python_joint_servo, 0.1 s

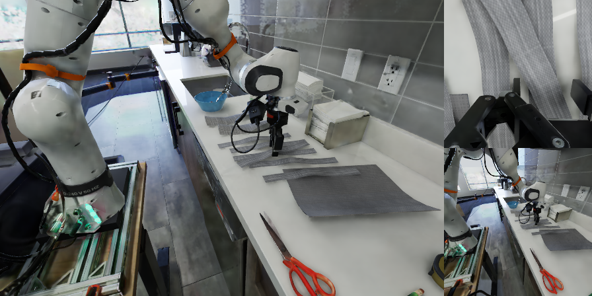R joints 18 27 -11 -116 7 141 18, 592 78 21, -3 0 -100, 27 96 -1, 60. Camera 275 -537 475, 16 82 -55, 97 -22 -4
arm.servo_j([0.310, 0.469, -0.184, -2.017, 0.125, 2.469, 0.308])
arm.gripper.move(0.060)

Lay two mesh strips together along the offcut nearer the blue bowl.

arm.servo_j([0.308, 0.480, -0.182, -2.022, 0.128, 2.510, 0.303])
arm.gripper.move(0.061)
